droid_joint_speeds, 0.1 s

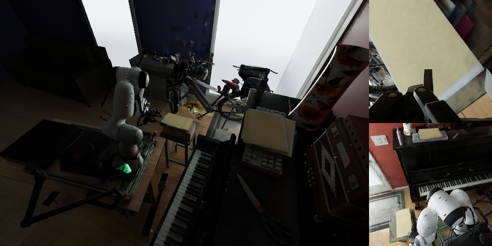R joints 83 26 18 -139 -95 127 64, 489 -39 46, 35 -66 -67, -35 57 -75, 53. Camera -556 -518 1102, 69 17 -70, 23 -97 0

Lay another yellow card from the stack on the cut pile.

[0.07, 0.13, -0.05, 0.06, -0.10, -0.23, 0.13, 0.40]
